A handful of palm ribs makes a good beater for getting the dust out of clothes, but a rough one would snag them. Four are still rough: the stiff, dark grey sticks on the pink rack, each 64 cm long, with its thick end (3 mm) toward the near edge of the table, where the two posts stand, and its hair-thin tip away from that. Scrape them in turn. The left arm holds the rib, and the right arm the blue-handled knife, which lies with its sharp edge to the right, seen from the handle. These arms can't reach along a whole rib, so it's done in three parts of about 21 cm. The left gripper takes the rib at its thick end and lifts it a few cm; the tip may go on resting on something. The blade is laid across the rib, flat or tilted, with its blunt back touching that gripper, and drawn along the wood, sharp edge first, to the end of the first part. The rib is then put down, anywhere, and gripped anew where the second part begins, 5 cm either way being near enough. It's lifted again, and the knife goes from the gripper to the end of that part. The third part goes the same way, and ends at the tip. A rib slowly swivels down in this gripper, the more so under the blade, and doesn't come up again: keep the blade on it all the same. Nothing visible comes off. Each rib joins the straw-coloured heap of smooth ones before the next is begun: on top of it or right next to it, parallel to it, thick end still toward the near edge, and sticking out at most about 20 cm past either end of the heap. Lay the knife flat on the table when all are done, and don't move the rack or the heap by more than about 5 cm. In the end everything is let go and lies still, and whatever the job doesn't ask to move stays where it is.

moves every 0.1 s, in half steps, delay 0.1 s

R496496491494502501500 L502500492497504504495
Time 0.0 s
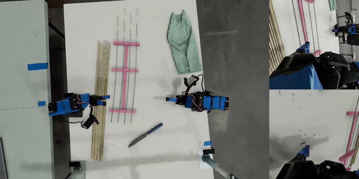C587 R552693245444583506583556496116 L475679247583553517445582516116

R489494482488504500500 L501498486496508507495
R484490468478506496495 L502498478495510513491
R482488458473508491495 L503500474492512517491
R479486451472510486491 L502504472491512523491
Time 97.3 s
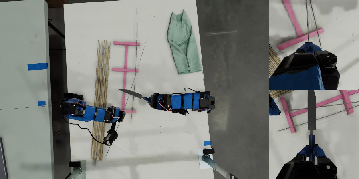C587 R523676244471596500465490407015 L494682226533594495412532533002

R468504455496496501490 L500506500
R475502464
R478502467498498502490
R479500471
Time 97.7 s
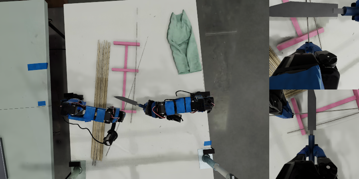C587 R517676235471596497467487407015 L494682226533594495412533534002

R486502481498498500490
R491504482
R495508483
R499510485498502502490
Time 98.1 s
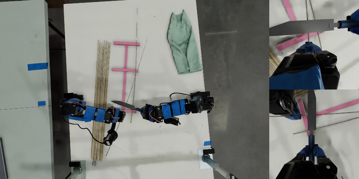C587 R515677231472596495469486406014 L494683226533594495412533534002

R499508485
R497502485
R495500487497502505490
R496500491497502505490
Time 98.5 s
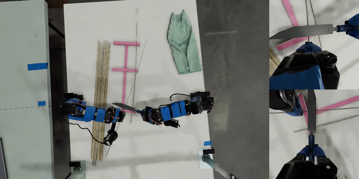C587 R515679228473596495468486406014 L494683226533594495412533534002

R497500495
R496494497
R496494499
R496496499
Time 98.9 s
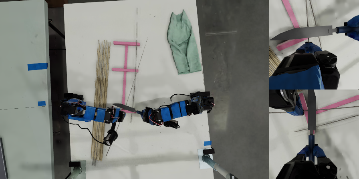C587 R515680228473596494468485407014 L494683226533594494412533534002

R496496499
R498498500
hold
hold
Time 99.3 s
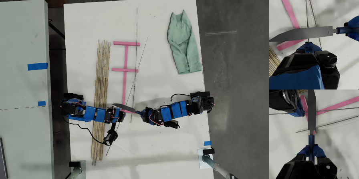C587 R515679228471596494467484407014 L494683225533594494412533534002

hold
R498514487
R498528477498500498490
R504522470496500497490
R508514469
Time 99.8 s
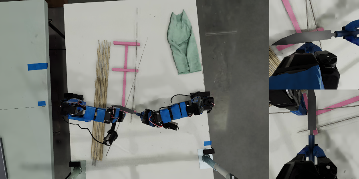C587 R514681224470595493467483407014 L494683225533594494412533534002

R506506479498500500490
R505504487
R510504512
R515504538505498497490
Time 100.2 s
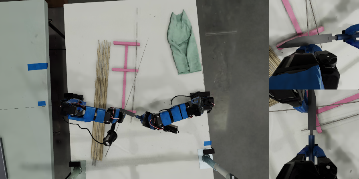C587 R515682222469595491466480408015 L493683225533594494412533535002

R521502557505506495490
R521500566505510495490
R523504568505512495490
R521504566505512497490
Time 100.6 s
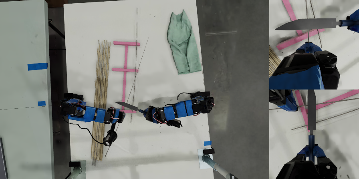C587 R519682230471595495464484408015 L493683225532594494412532535002

R521506566505512497490
R521508566505512497490
R521508568505514497490
R521508568505514495490
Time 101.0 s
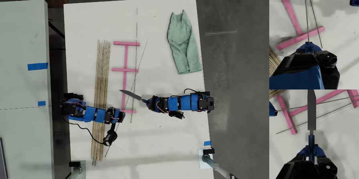C587 R523682243471596500457487411015 L493683225532595494412532535002

R519510565505512495490
R519510565503514495490
R524512564503514496490
R526512564503514496490
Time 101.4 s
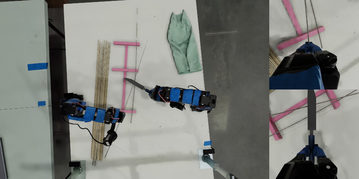C587 R526684255474596505449491414015 L493683225532595494412532535002

R520488551503510496490
R512466539503506496490
R521460539505496497490 L492496509499492506500
R532466545509488496490 L482494517498486510500
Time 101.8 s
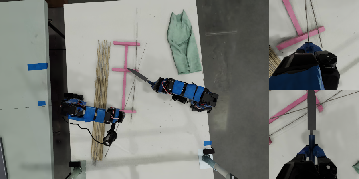C587 R530681265476597509446494416015 L493683225532595494412532534002

R543474552509486494490 L471492523499480516500
R546478556509484494490 L464494525498476520500
R540486545507488493490 L461498529500474520500
R530490535505492495490 L460502529500474522500
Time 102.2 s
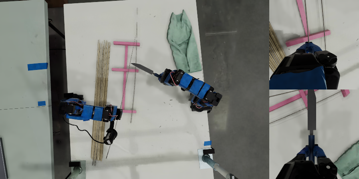C587 R537676274478597513456502410015 L489681229525597497406525522002

R517496518 L463520531501478525500
R507498507 L469536534501482527500
L478558530501490525500
R504500503 L489572522502500521500
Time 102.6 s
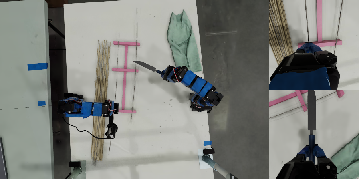C587 R540675277479597514458504409015 L483685236511599500401511508002

R504500501 L491550513501504516500
R504500501 L492534500500502510500
R504500503 L493534493
L491524494501502506514
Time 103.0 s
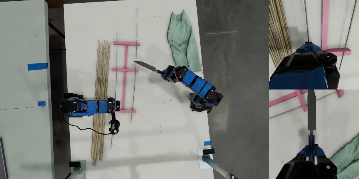C587 R540675277479597514458504409015 L482694238505600500400505508002

L489510496501502504511
L492484509500500502509
L494466521
L497470546500498502500
